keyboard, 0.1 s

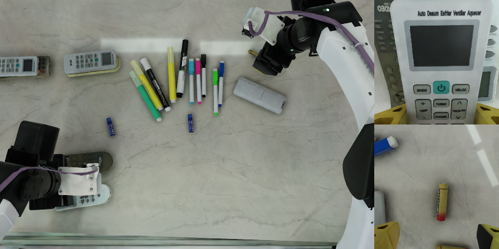R 169 783 329, -31 93 19, 45 -3 89, 61. L -275 775 33, -2 100 5, 6 5 -100, 44. Camera 847, -1 98 20, 100 1 0

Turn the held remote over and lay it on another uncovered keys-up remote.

R> s1 L> x11
